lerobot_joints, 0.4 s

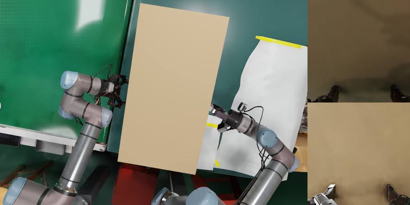R joints 44 -61 85 -27 -18 85, 619 -386 276, 46 89 -2, 14 -10 -99, 88. L joints 69 -54 70 -114 -142 -108, 669 -36 257, -20 -76 -62, -98 17 11, 88. Camera 689 -168 1508, -5 2 -100, 0 -100 -2
{"right_j1.pos": 44.1, "right_j2.pos": -61.2, "right_j3.pos": 84.7, "right_j4.pos": -27.4, "right_j5.pos": -17.6, "right_j6.pos": 84.6, "right_grip.pos": 100, "left_j1.pos": 68.8, "left_j2.pos": -54.4, "left_j3.pos": 70.4, "left_j4.pos": -114.4, "left_j5.pos": -142.1, "left_j6.pos": -107.9, "left_grip.pos": 100}

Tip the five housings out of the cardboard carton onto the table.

{"right_j1.pos": 44.2, "right_j2.pos": -62.1, "right_j3.pos": 85.1, "right_j4.pos": -33.9, "right_j5.pos": -18.6, "right_j6.pos": 98.1, "right_grip.pos": 100, "left_j1.pos": 68.5, "left_j2.pos": -51.7, "left_j3.pos": 64.6, "left_j4.pos": -104.5, "left_j5.pos": -144.0, "left_j6.pos": -107.9, "left_grip.pos": 100}
